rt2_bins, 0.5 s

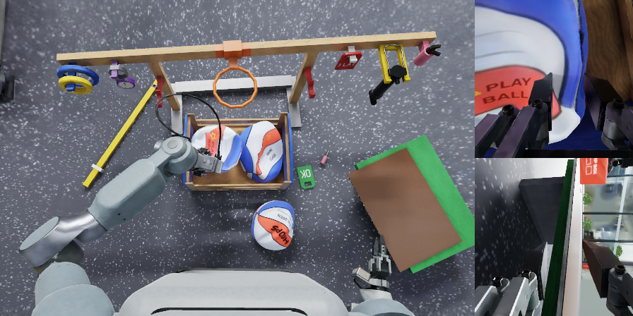R 141 -463 133, 96 -19 -21, 20 -4 98, 34. L 398 94 109, 13 -21 -97, -95 25 -18, 26. Camera 155 -8 1213, 24 1 -97, 0 -100 -1

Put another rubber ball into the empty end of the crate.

0 128 128 128 128 128 128 170 128 131 107 128 128 128 255
